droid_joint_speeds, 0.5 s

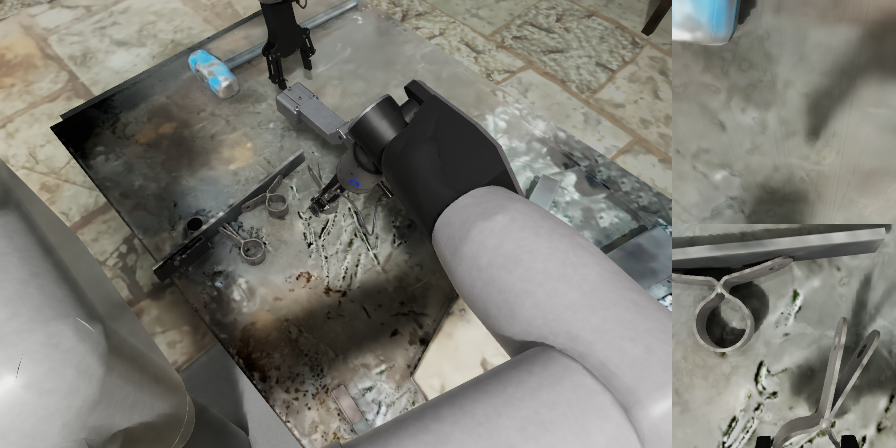R joints 92 19 -111 -88 67 42 27, 394 74 66, -1 38 -93, 100 -1 -1, 36. L joints -107 41 131 -64 136 -14 64, 509 295 111, 3 -21 -98, 99 11 0, 60. Camera 129 -237 689, 34 37 -86, 74 -67 0

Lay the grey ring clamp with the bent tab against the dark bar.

[-0.27, -0.53, -0.08, 0.98, -0.53, -0.80, 0.70, 1.00, 0.00, 0.00, 0.00, 0.00, 0.00, 0.00, 0.00, 0.14]
